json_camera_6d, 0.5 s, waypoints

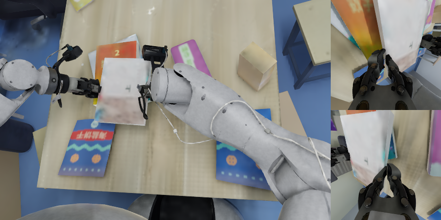R -48 -59 832, -29 -3 96, 95 4 30, 0. L -215 -67 865, 70 8 71, 71 -2 -70, 0. Camera 869, -22 -25 -94
{"right": {"position": [-0.048, -0.059, 0.832], "rotation": [0.043, -0.999, -0.019, 0.955, 0.036, 0.295], "gripper": 0.000}, "left": {"position": [-0.215, -0.067, 0.865], "rotation": [0.044, -0.997, 0.070, 0.712, -0.018, -0.701], "gripper": 0.000}}

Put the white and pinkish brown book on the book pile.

{"right": {"position": [-0.113, -0.143, 0.874], "rotation": [-0.028, -0.999, -0.021, 0.938, -0.034, 0.346], "gripper": 0.000}, "left": {"position": [-0.245, -0.139, 0.906], "rotation": [-0.010, -0.997, 0.074, 0.698, -0.060, -0.713], "gripper": 0.000}}
